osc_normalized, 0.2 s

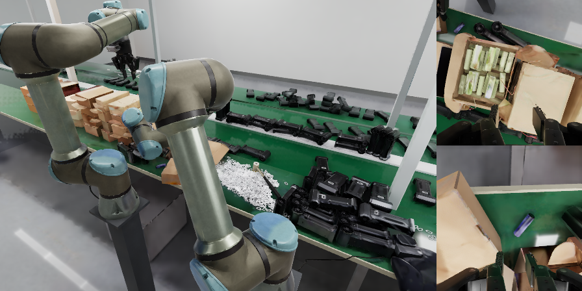R 287 328 94, 54 14 -83, -2 99 16, 30. L 410 609 392, 8 1 -100, -26 97 -1, 44. Camera -440 -410 710, 75 45 -49, 51 -86 0

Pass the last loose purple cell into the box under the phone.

[-0.077, 0.151, -0.059, -0.046, 0.111, -0.304, 0.33, 0.000, 0.000, 0.000, 0.000, 0.000, 0.000, -0.01]
